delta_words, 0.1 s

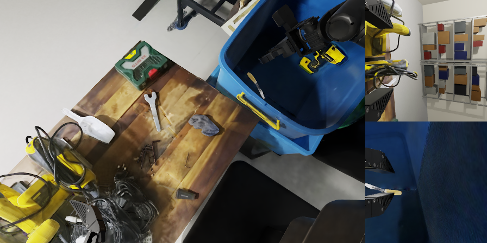R 344 773 529, -25 93 27, 75 0 67, 40. L -283 495 -53, -69 28 67, 70 0 72, 108. Camera 764, 0 95 30, 100 0 0

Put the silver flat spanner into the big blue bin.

R left 15 up 65 near 14 tipaway 2 ccw 1 tipleft 2 open 1
